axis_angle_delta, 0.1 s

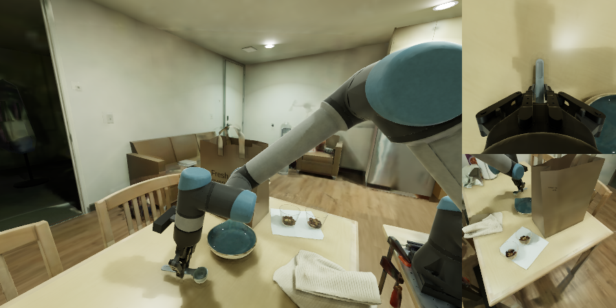R 634 375 43, 17 6 -98, 30 -95 0, 20. Camera 286 660 485, 53 -81 -23, -84 -55 1

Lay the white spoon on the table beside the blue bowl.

position: 0.0 0.1 -0.1; gripper: 0.0
